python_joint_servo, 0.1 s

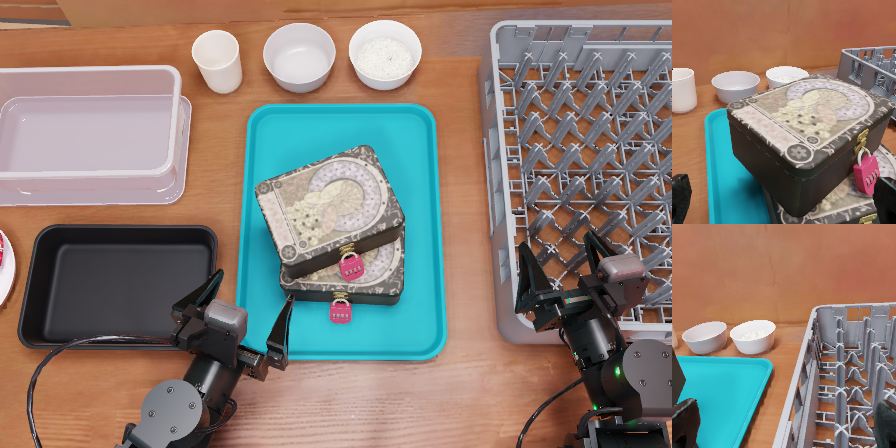R joints -1 17 2 11 -12 7, 259 -225 197, 98 18 -7, 17 -98 -12, 82. L joints -35 8 1 0 -12 -3, 222 141 179, 91 -38 -14, -38 -92 3, 89. Camera 27 34 911, 36 1 -93, -3 -100 -2
right.servo_j([-0.024, 0.290, 0.039, 0.184, -0.218, 0.117])
right.gripper.move(0.082)
left.servo_j([-0.607, 0.146, 0.013, -0.006, -0.214, -0.061])
left.gripper.move(0.089)

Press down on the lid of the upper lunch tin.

right.servo_j([-0.093, 0.553, 0.122, 0.329, -0.540, -0.013])
right.gripper.move(0.075)
left.servo_j([-0.891, 0.398, 0.092, 0.091, -0.693, -0.196])
left.gripper.move(0.085)
